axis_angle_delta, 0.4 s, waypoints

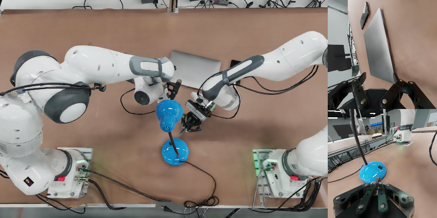R 156 -39 47, -62 59 -52, 73 67 -12, 0. L 475 13 59, 65 -38 -66, -56 35 -75, 84. Camera -48 40 1036, 32 1 -95, 0 -100 -2

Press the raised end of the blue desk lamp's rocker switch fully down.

right position: -0.5 2.7 0.7; rotation: 0.92 -0.30 0.25 8.4
left position: -0.6 -0.5 -0.8; rotation: -0.06 0.99 -0.13 1.6; gripper: 8.4
